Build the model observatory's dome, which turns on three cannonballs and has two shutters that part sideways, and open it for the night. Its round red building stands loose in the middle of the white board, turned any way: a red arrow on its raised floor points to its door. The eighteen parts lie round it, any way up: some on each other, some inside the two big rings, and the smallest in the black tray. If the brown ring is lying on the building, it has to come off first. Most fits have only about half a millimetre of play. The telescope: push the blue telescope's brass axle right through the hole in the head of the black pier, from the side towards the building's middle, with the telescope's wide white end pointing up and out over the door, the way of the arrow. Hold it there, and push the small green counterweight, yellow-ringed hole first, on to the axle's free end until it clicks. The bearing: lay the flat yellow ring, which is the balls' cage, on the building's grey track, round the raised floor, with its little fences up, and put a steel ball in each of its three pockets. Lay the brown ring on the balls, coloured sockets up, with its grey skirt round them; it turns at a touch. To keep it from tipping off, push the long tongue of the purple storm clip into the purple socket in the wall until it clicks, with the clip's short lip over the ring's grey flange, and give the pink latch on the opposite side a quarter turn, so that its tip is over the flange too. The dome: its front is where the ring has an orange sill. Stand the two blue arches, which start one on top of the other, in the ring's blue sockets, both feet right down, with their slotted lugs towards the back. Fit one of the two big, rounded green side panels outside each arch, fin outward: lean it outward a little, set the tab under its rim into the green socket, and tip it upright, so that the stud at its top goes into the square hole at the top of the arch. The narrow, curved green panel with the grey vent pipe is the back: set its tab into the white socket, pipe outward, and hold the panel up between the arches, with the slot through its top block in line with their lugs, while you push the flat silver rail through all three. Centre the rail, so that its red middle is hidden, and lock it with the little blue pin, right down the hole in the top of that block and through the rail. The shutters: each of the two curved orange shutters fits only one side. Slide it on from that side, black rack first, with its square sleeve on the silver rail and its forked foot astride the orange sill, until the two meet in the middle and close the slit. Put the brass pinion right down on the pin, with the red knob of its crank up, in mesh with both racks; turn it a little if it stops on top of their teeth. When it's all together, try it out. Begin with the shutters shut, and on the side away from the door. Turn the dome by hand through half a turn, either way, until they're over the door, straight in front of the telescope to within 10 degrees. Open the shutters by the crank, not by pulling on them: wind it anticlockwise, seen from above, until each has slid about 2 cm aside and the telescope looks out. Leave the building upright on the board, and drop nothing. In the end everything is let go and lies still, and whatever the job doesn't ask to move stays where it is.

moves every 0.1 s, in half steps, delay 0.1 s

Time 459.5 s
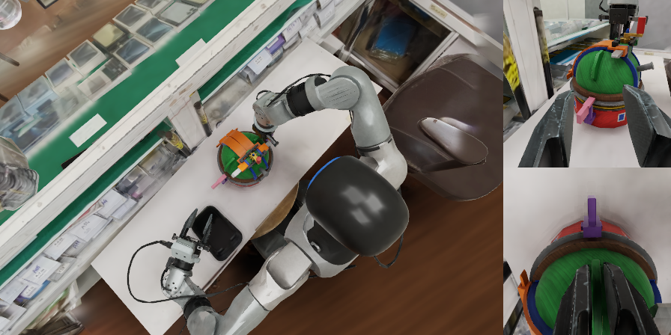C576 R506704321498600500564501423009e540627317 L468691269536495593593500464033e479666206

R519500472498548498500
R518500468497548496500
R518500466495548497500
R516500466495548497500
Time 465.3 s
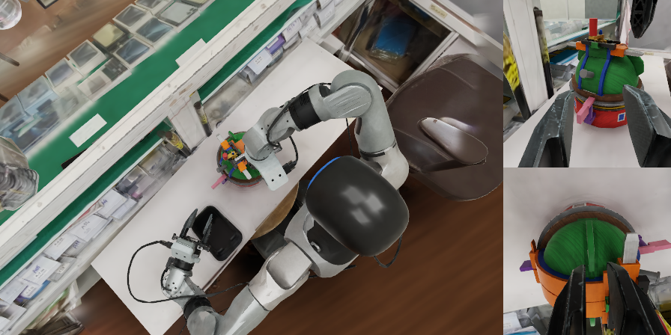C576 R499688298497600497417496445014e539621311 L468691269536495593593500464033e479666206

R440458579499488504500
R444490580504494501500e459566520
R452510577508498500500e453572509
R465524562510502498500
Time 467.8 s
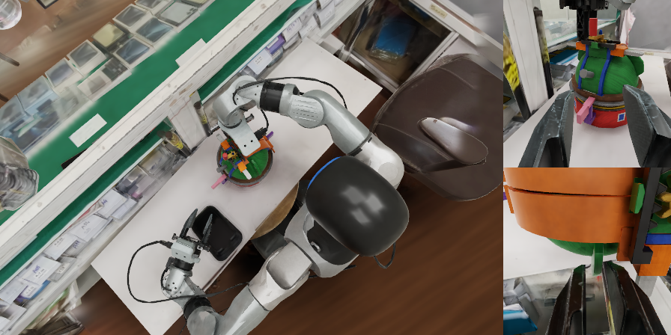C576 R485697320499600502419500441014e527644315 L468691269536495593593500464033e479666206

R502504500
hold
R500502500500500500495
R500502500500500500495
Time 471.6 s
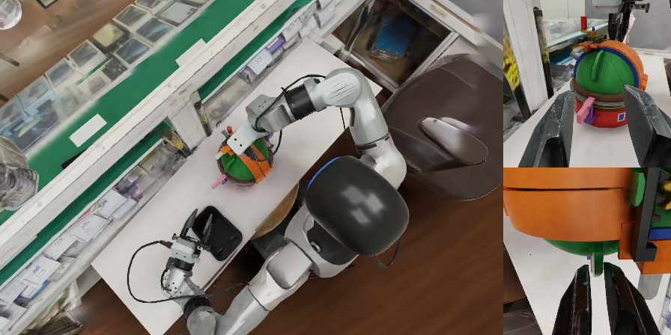C576 R503698319500600502434499575009e540631320 L468691269536495593593500464033e479666206

R495498495
R497498496
R498500498
hold
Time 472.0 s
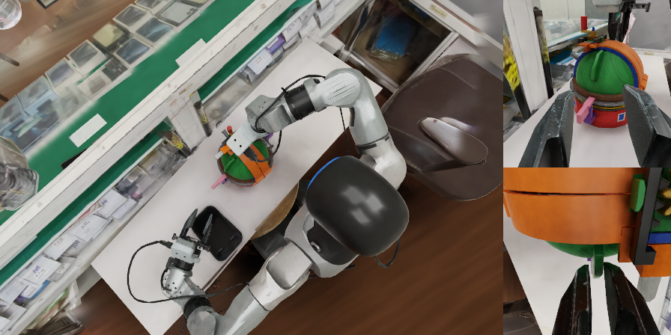C576 R503698318500600501434499575009e540631320 L468691269536495593593500464033e479666206

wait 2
R500500500500500500509
R500500500500500500509
R500500500500500500505
R500500500
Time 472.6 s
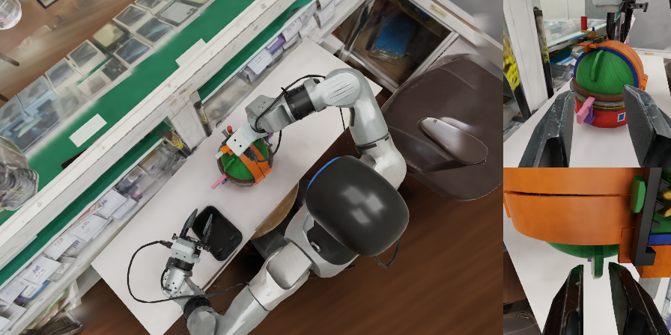C576 R503698318500600501434499575017e540630320 L468691269536495593593500464033e479666206

R500490500
R502480500
R500462500
R500450502
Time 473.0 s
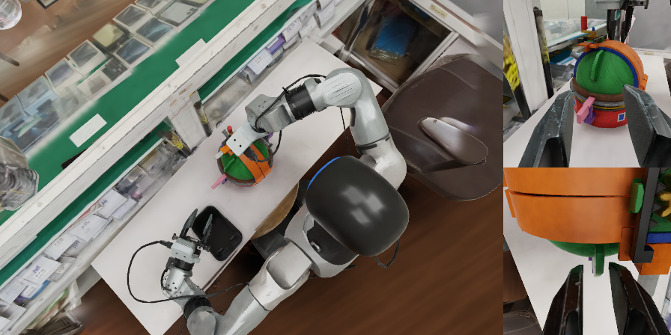C576 R503696317500600500434500575017e540629319 L468691269536495593593500464033e479666206

R501464504
R503484507
R503498507
R501498506
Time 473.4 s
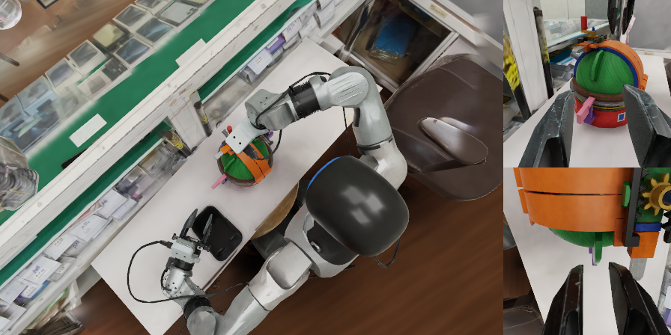C576 R502691317500600500433500575017e541627318 L468691269536495593593500464033e479666206

R501498506
R501498506
R501498504
hold
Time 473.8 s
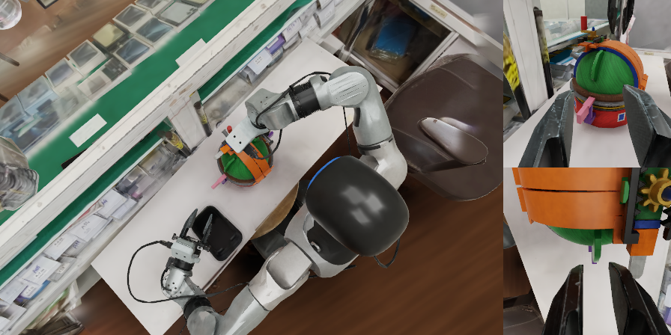C576 R503691318500600501434500575017e542626318 L468691269536495593593500464033e479666206

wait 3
R493484503494504509509
R487470505485506519509
R473466505472508536505
R462472503462508548500
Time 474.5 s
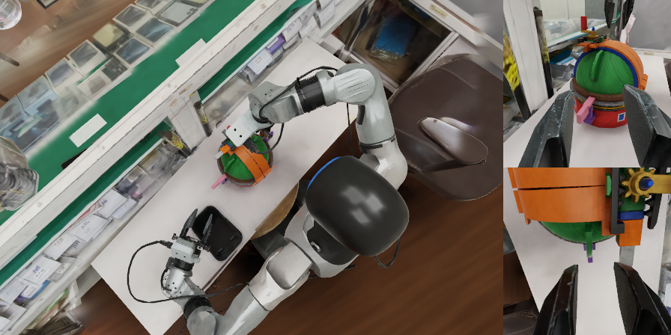C576 R502688320492600497437498577025e545627320 L468691269536495593593500464033e479666206

R456476504454506556500
R452472505454502560500
R452466503458496557500
R453462501463490552500e532550527
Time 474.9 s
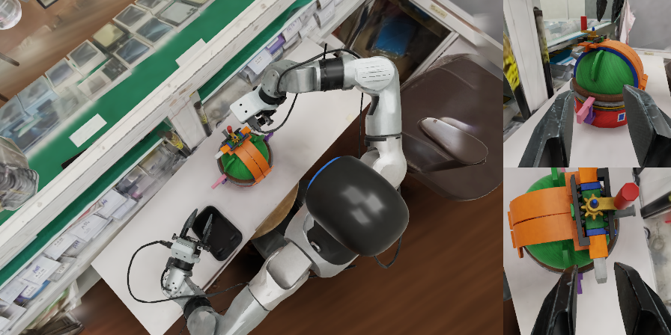C576 R496685323462589474442499582025e556632327 L468691269536495593593500464033e479666206

R457462498468488545500e516546519
R462462501475488539500
R464468495482490532500
R469482490486492523500
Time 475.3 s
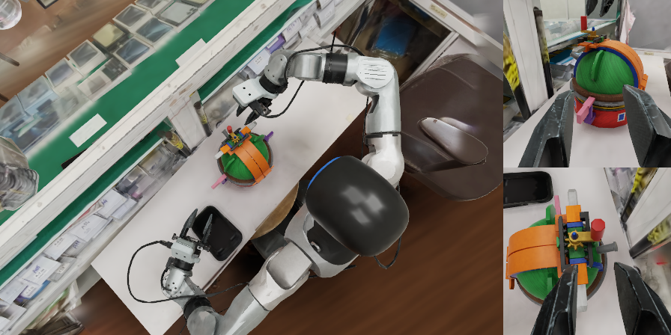C576 R490681324444571457439500580025e559640330 L468691269536495593593500464033e479666206

R479488486492494514500
R488488488493496507500
R492490489495498505500
R494490489495498505500
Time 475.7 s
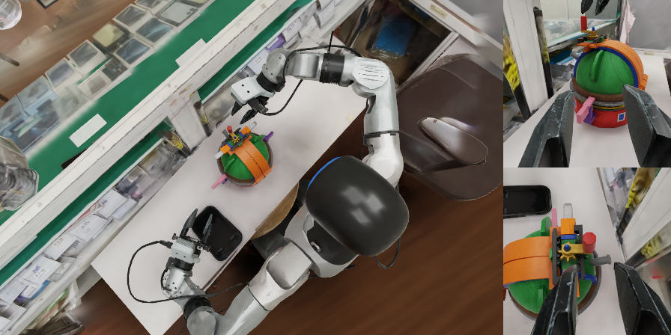C576 R487680324441567454438499578025e558642331 L468691269536495593593500464033e479666206

R493490487495498505500
R495490487494496503500
R496494491
R497496494
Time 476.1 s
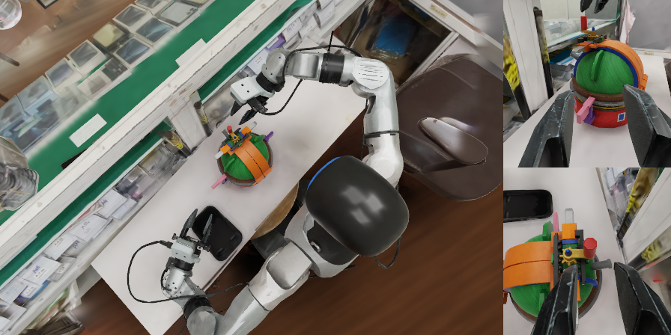C576 R487680323441565453437499578025e558642331 L468691269536495593593500464033e479666206

hold
hold
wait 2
R495508493500502500500
R490514488
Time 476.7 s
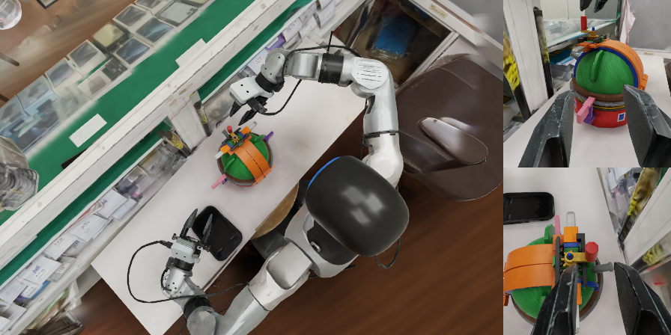C576 R486679323441565452437500578025e557642331 L468691269536495593593500464033e479666206

R486516482500502498500
R487514484
R492510489
R495508493
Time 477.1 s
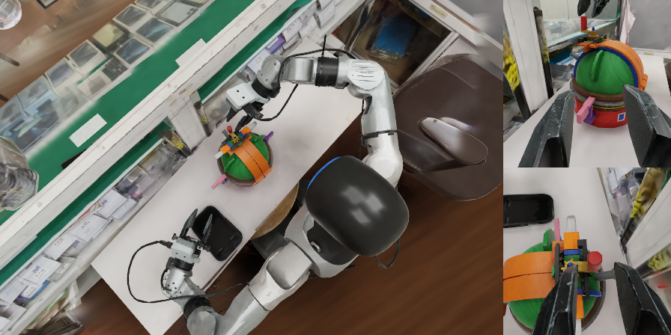C576 R484681320441565452438500578025e556643331 L468691269536495593593500464033e479666206

R495508495
R495510493
R493510493
R493508495
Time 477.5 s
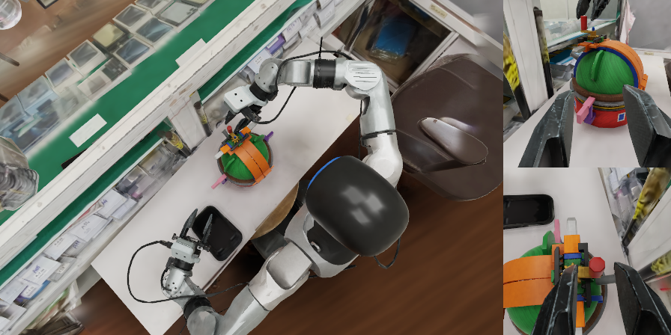C576 R483683319441565452437501578025e555643331 L468691269536495593593500464033e479666206

R495506497
hold
hold
hold
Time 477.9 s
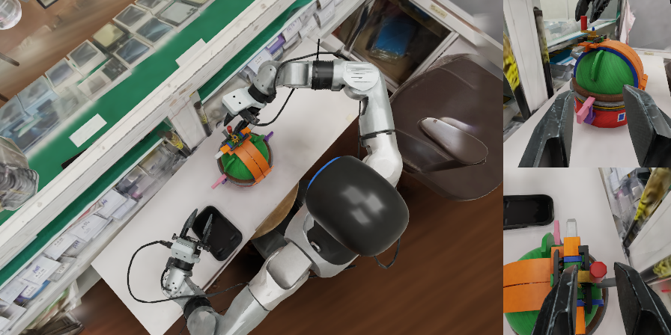C576 R482684318441565452437501578025e554644331 L468691269536495593593500464033e479666206

hold
R500500502502502500474
R500502500502502500474
R502502500502500500488
R502500500500500498489
